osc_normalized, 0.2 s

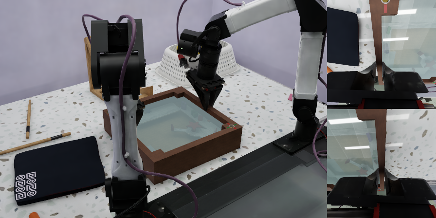R 233 -113 80, 21 -1 -98, -5 -100 0, 18. L 244 165 82, 21 0 -98, -4 -100 -1, 18. Camera -515 570 654, 71 -49 -51, -57 -82 0

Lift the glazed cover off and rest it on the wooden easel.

[-0.005, -0.002, 0.020, 0.000, 0.005, 0.003, 1.00, -0.005, 0.008, 0.023, 0.001, 0.011, -0.003, 1.00]
